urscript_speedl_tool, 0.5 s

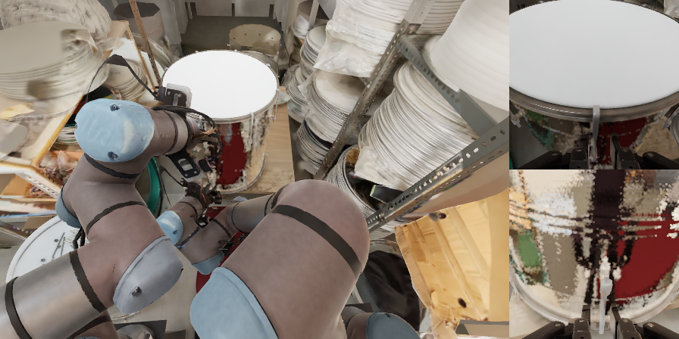R -137 709 404, 18 64 75, 97 -1 -23, 24. L -118 408 393, 16 72 68, 97 1 -23, 25. Camera 771, 3 82 58, 100 -4 0

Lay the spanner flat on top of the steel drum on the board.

speedl(in_tool([0.015, 0.034, -0.092, 0.02, -0.03, -0.02]), a=5) # right
rq_move(186) # right
speedl(in_tool([-0.015, -0.019, -0.088, 0.02, -0.04, 0.00]), a=5) # left
rq_move(184) # left
